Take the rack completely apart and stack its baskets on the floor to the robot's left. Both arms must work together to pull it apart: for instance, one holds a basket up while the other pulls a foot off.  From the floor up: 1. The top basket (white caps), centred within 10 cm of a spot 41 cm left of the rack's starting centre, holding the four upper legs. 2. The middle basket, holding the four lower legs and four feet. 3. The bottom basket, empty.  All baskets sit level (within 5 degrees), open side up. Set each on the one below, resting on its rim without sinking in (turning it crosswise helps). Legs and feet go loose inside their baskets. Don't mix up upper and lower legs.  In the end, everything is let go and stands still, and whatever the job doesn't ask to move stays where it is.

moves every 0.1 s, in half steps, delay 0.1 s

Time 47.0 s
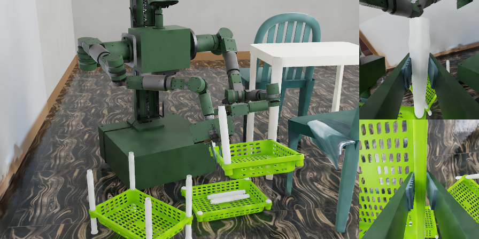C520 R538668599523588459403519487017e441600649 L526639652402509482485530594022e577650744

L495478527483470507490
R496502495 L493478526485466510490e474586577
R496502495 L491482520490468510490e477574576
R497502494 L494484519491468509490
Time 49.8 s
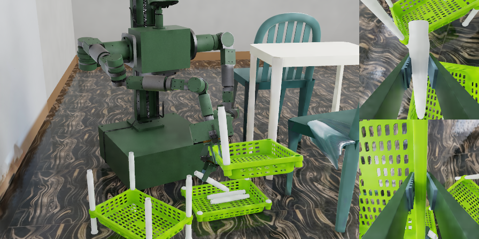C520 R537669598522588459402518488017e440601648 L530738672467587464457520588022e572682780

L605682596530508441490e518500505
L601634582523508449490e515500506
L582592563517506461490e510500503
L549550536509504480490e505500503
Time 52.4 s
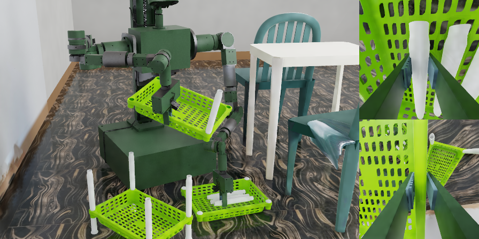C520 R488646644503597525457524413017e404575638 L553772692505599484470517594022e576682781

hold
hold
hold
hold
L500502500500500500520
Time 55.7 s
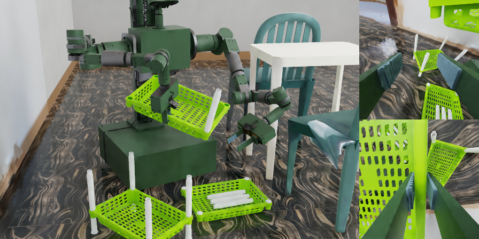C520 R487645644503597526458525413017e403575638 L554664634418537456447482583059e587647745

L497402446493494533500
L483404456494494531500
L468402467494494528500
L453406481493496526500
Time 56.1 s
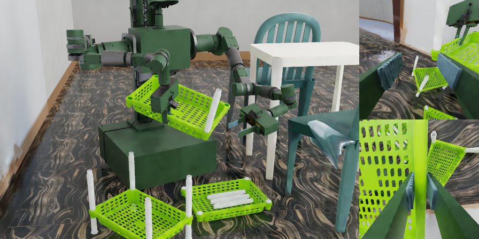C520 R487645644503597526458525413017e403575638 L551643625414514451449474582059e584639739

L444412494495496522500
L436414500497496521500
L436416501496496520500e467530507
L461454501496498511500e487518507
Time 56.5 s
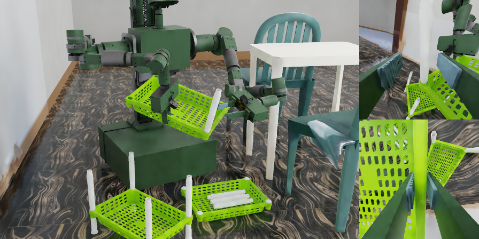C520 R487645644503597526458525413017e403575638 L538623623415498447451468581059e577642739

L492494502
hold
hold
hold
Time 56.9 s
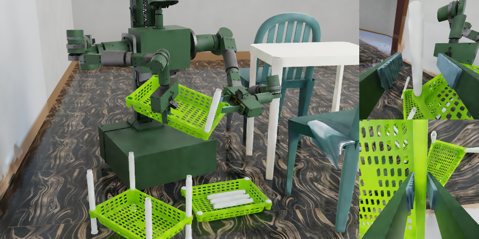C520 R487645644503597526458525413017e403575638 L536622624415496448451468581059e575643739

L487490486500500500485
L477478471500500500485
L473470467500502500494
L472470469
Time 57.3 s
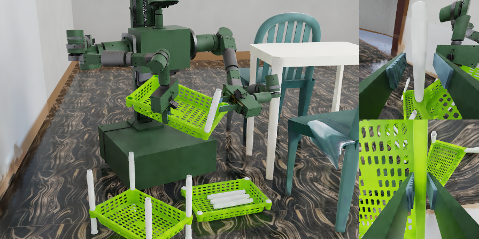C520 R487645644503597526458525413017e403575638 L533620619415497448451468581045e575640737

L483482482499500502460e508476489
L495494497499500502460e513498500
L500500500500500500471
L500500500500500500478
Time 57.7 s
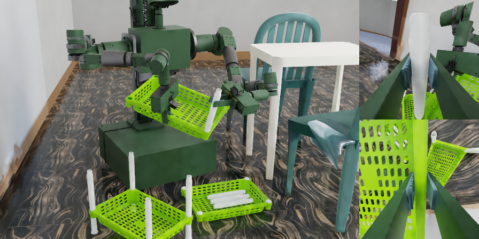C520 R487645644503597526458525413017e403575638 L530616617415496448452467581022e575635734

L500500500500500500479
L500500500500500500479
L516484491513494505490
L532470479526490512490
L532472479524478506490
L528474481518468501490
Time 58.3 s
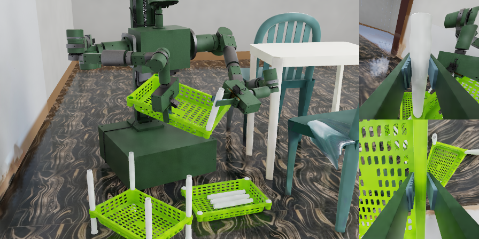C520 R489644644506596526458526413017e403574638 L533614614419502442446458573023e577636735

L524482486513464498490e519548528
R495502502 L521484486511462497490e523540529
R495502502 L523484487509460496490
R493504501 L523480487507460495490
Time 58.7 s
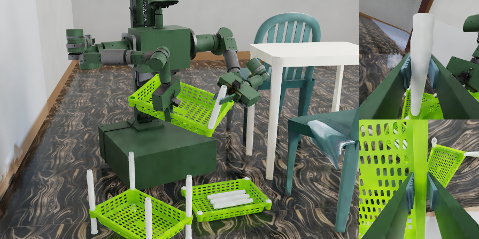C520 R489643644506596526458526413017e403574638 L537611612438511422427455552023e578644739

R489506503 L528474486505462491490
L517484489507466488479e484500496
L546464491507484488479e542460486
L576442494504502484479
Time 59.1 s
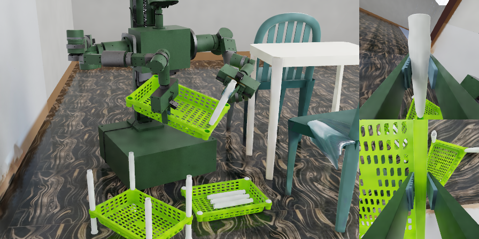C520 R487645644503596526458525413017e403575638 L544605609458519411415459532022e578643739

L555460496502502492490
L514488499
hold
hold
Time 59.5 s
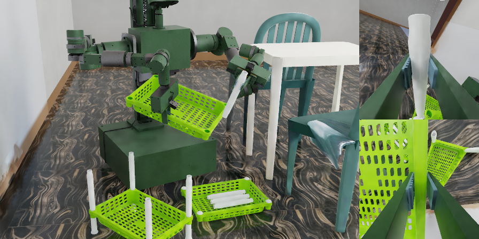C520 R487645644503596526458525413017e403575638 L553599608459520411413463532022e586637738

hold
L502516501500502496490e503506504
L511562506503502486490e503526515
L518624517507500474490e502554530
L525684529509502462490e502582551
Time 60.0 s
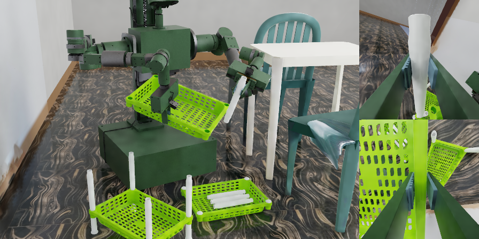C520 R487645644503596526458525413017e403575638 L554612610460527412410471532022e586643742

L523724549514508453490e500596566
L520756572517512448490e495606584
L513772598519518444490e491610600
L504772623522524443490e487604611
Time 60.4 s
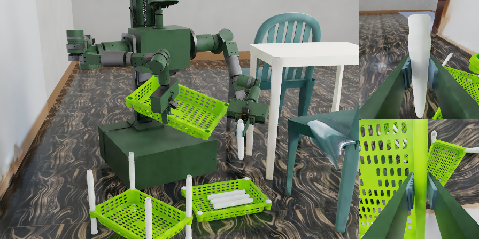C520 R487645644503596526458525413017e403575638 L558664625468551420409505540022e585663758

L492760644522528446490e481596619
L483738657522532451490e479584623
L477714663522536455490e478570620
L472678656520536463490e477554610
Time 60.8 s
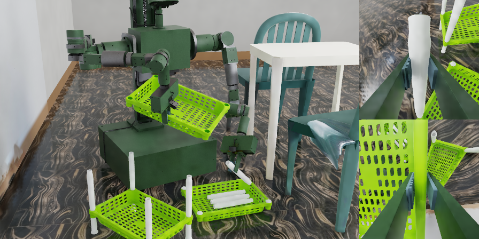C520 R487645644503596526458525413017e403575638 L555715657475573437429530564022e581681782

L473636633516530470490e481540594
L477600606513524480490e485526574
L485556565507514490490e490514543
L496520525e497506519
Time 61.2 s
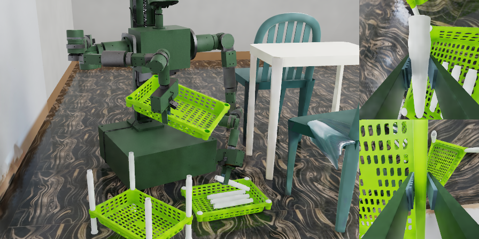C520 R487645644503596526458525413017e403575638 L550737679477583449447533578022e578687797

L500504504
hold
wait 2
L504512497502500496490e497500496
L510542494507500488490e488500484
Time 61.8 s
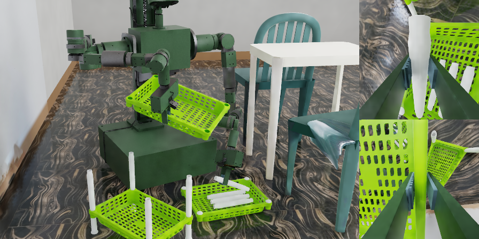C520 R487645644503596526458525413017e403575638 L551738680478583450448534578022e576688798

L515578492511502479490e474498472
L517598493514504471490e465496463
L519606499516508466490e459494457
L514598503517510464490e459492455
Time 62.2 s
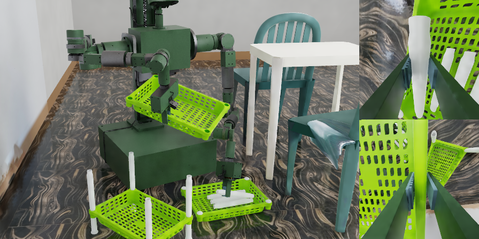C520 R487645644503596526458525413017e403575638 L556758680495591459458535584022e571687792

L512584507515512467490e461490458
L510562507512512474490e469492469
L503532504508506486490e481494481
L500510500503502495490e491496491
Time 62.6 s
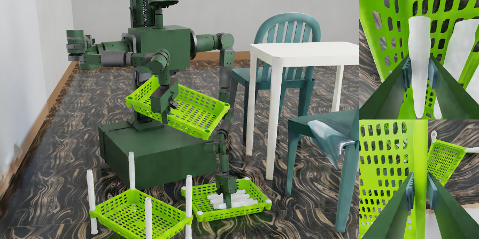C520 R487645644503596526458525413017e403575638 L558772681509594468470534589022e565686786

hold
hold
hold
hold
L500500500500500500521
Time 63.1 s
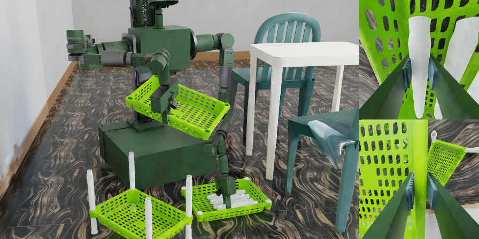C520 R487645644503596526458525413017e403575638 L558772681510594468471533590022e564686785

L501500498500500500521
L500500500500500500513
hold
hold
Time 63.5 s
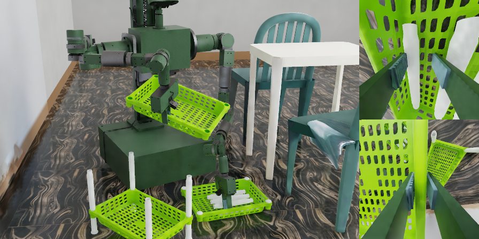C520 R487645644503596526458525413017e403575638 L558772681510594468471534590042e564686785

hold
L500458500
L502414501
L506400506500496504518
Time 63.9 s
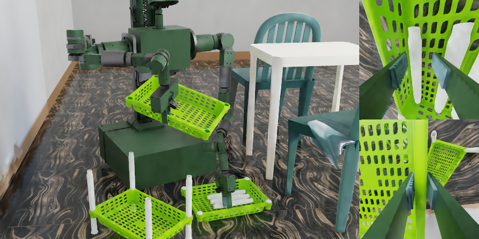C520 R487645644503596526458525413017e403575638 L557762680510594467471534589042e565686786

L511404513500492509518
L517406518500488513505
L523408521500484516500
L527410526501480519500
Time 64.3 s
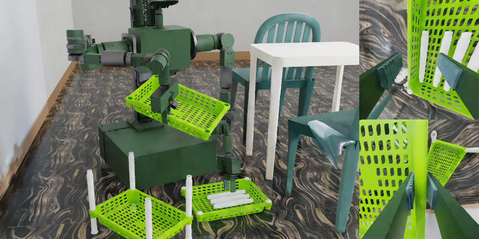C520 R487645644503596526458525413017e403575638 L561742684504595468461531587060e568686788

L531412531502478522500
L531414531501478523500
L531414531501478523500
L531414531501478523500
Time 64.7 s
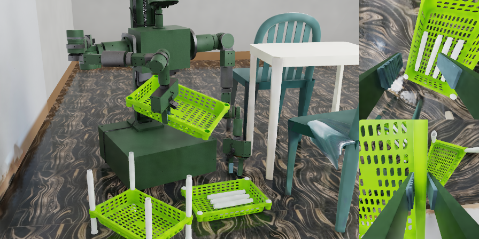C520 R487645644503596526458525413017e403575638 L567723691493595469442521579060e570686789

L534410530500478525500
L534412530501478523500
L532414529501478523500
L529410530501478523500
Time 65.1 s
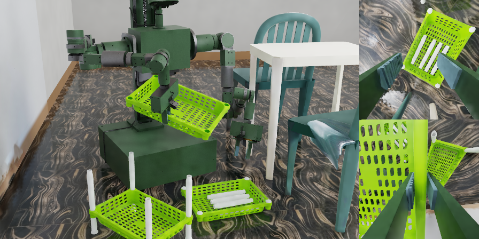C520 R487645644503596526458525413017e403575638 L574705698481593468427508567060e571685786

L531410531501478523500
L518450517500488513500
L504488500e510498499
Le510500503
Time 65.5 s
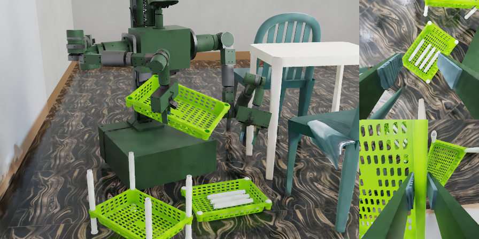C520 R487645644503596526458525413017e403575638 L578693701474591466420500560060e572683782

hold
hold
hold
R503508499e504504500
R507528499495504504490e512516500
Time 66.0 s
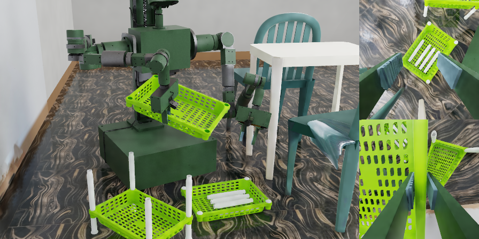C520 R487645644503597526458525413017e404576638 L578693701475591466420500560060e572683782

R512554502493510510490e524530497
R519582506490516510490e535546499
R526600512487520511490e541560500
R530616516484522512490e550574504
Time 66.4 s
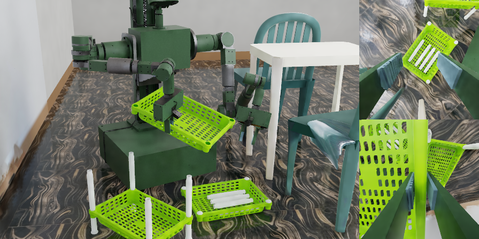C520 R491661644498598518446514417017e410585638 L578693701475591466420500560060e572683782

R536624526481522510490e554584509
R542630536480524507490e558594515
R548630546483526502490e556598523
R552626555483526498490e553600529
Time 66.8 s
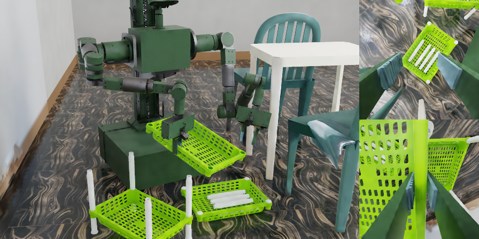C520 R500688651496600504430500429017e422603641 L578693701475591466420500560060e572683782

R554620568483524493490e551604537
R560610578485524490490e549602545
R558596582489524487490e542596548
R557580583492522485490e534586550
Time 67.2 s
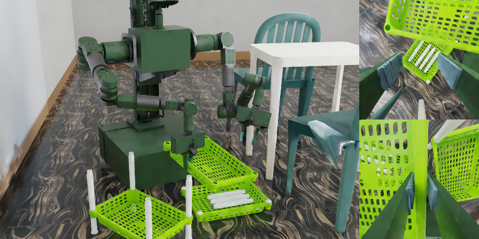C520 R511710664501600494418498443017e431621648 L578693701475591466420500560060e572683782

R554566581495520484490e530576550
R548552576497518485490e523564546
R540538565499514486490e517552539
R528526549501512489490e512538529
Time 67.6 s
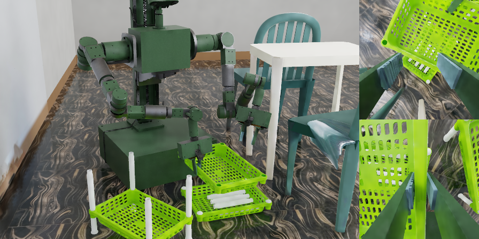C520 R523723682513598489410507457017e437637658 L578693701475591466420500560060e572683782

R516514529501506494490e507522517
R508504511e503508506
hold
hold
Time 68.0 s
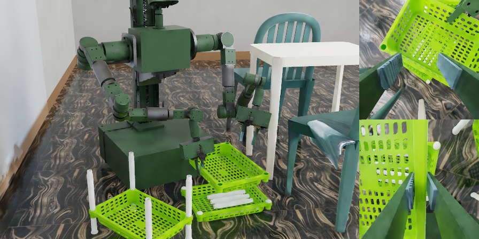C520 R525725685516598489409510459017e438643662 L578693701475591466420500560060e572683782

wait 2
R507536499498506499490e504522518
R518618501496514498490e510566558
R508676514496516500490e510596590
R492646519495510502490e506576576
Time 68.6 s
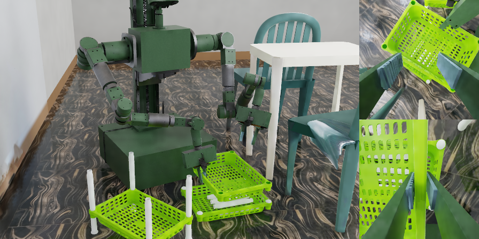C520 R528746684516597484406510466017e439649669 L578693701475591466420500560060e572683782

R492566514e503534536
R500510504
hold
hold
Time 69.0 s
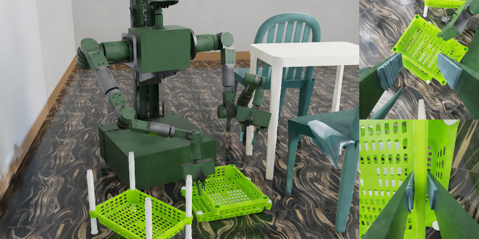C520 R527755687515597483406509467017e440657676 L578693701475591466420500560060e572683782

hold
R500500500500500500530
R500500500500500500530
R500500500500500500520
hold
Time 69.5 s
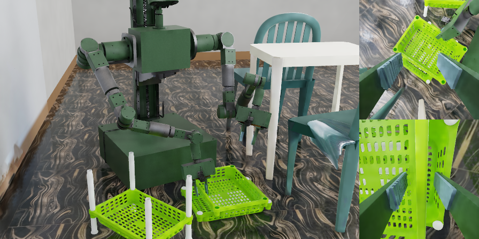C520 R527754687515597483406509467045e440657676 L578693701475591466420500560060e572683782

hold
hold
hold
R497478501500500500520
R494454499500500500520
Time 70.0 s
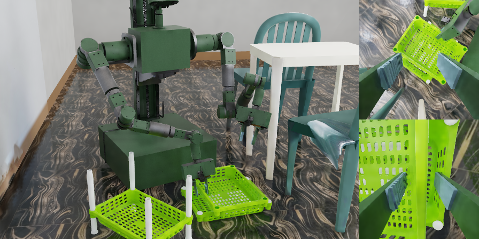C520 R527752687516597483406510467059e440656675 L578693701475591466420500560060e572683782

R496444495500500500507
R496444495
R497466496
R499492497
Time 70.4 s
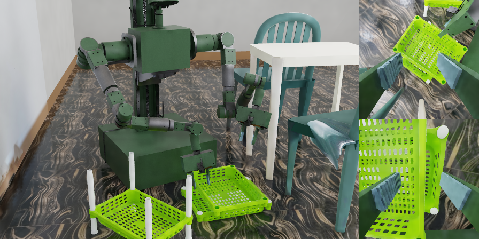C520 R527742687516597483406510467066e439653671 L578693701475591466420500560060e572683782

hold
hold
R499496493498494499500e498494492
R496482477489480499500e491478475
R492464457480460498500e485456453
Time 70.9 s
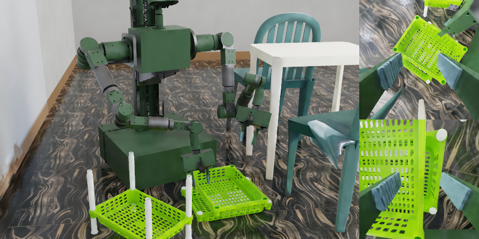C520 R526741685517597482408509461066e437649667 L578693701475591466420500560060e572683782

R480450441473442499500e475432432
R459444430467430502500e463410416
R435442426464422508500e456392414
R404444425464418517500e446374416
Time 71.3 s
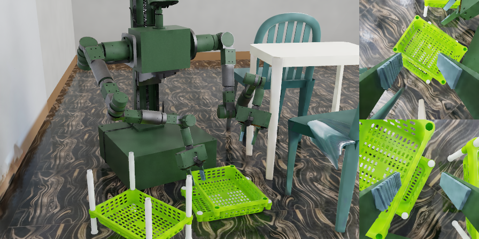C520 R518729672528592472441493420066e430632653 L578693701475591466420500560060e572683782

R373446428466418525500e438362425
R345448434469420531500e430354437
R324450443474426536500e426352453
R306450454480434537500e420356468
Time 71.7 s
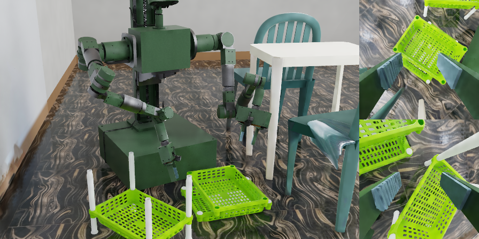C520 R485719660526591468503466406066e416603640 L578693701475591466420500560060e572683782

R308450468487444536500e419366481
R327454483494456531500e426388494
R358456498497464526500e437408502
R391466500498476520500e451434505
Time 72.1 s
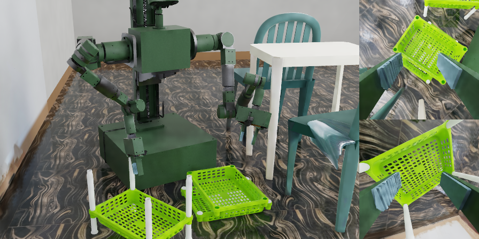C520 R447709656514594470545466417066e403580637 L578693701475591466420500560060e572683782

R437480502500488509500e470462504
R477494501e490486501
R496498500
hold
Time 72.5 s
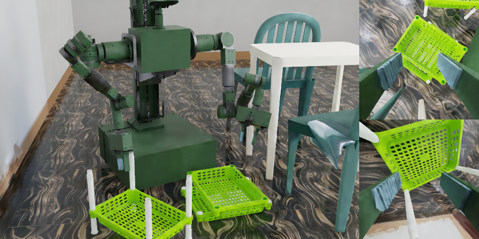C520 R440707657512595471551469420066e398574637 L578693701475591466420500560060e572683782

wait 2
R496524503504496502500e506514497
R481582510512484507500e514550492
R455642524519470511500e517590489
R434664537523464512500e516610491
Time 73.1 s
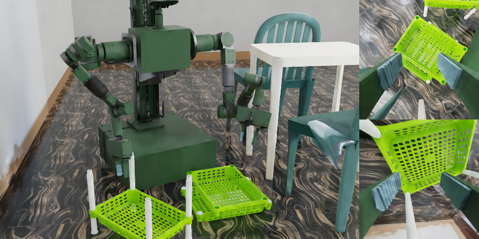C520 R435723659511597479561477425066e399582636 L578693701475591466420500560060e572683782

R426650544522464510500e514606496
R444598536515474506500e507570499
R473538517507490504500e502530501
R494506506
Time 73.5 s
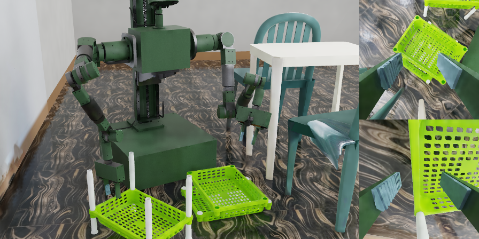C520 R424745665508599493576489436066e401598635 L578693701475591466420500560060e572683782

hold
hold
hold
R500512500
R500524500
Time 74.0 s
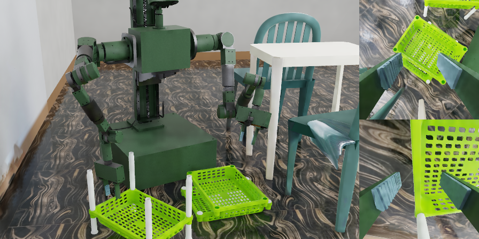C520 R424745664508599492575488435066e401599635 L578693701475591466420500560060e572683782

R502528501
R502530501500498500500
R499528502
R499528502
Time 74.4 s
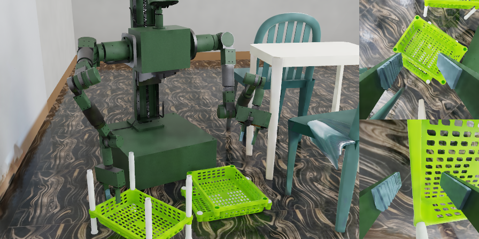C520 R424751665508599492576489436066e402604636 L578693701475591466420500560060e572683782

R502528501
R501520503
R499508502498500499460
R500502500498500499460
